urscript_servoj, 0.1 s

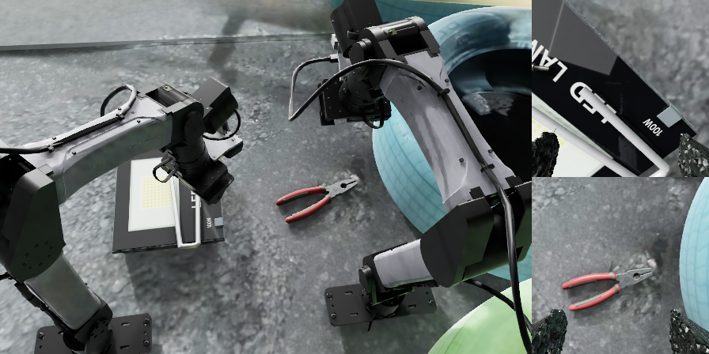R joints 11 73 81 -77 4 11, 262 -221 252, 37 0 -93, -2 -100 0, 65. L joints -45 94 75 -65 -2 2, 227 44 130, 10 -5 -99, -74 -67 -4, 75. Camera -230 -11 850, 54 -8 -84, -14 -99 0
servoj([0.1957, 1.2776, 1.4196, -1.3404, 0.0765, 0.1918]) # right
rq_move(79) # right
servoj([-0.7785, 1.6345, 1.3026, -1.1267, -0.0330, 0.0420]) # left
rq_move(51) # left

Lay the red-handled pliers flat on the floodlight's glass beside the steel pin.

servoj([0.0256, 1.2298, 1.4705, -1.3488, 0.0129, -0.0049]) # right
rq_move(77) # right
servoj([-0.8504, 1.7560, 1.4135, -1.0954, -0.0268, 0.0388]) # left
rq_move(48) # left
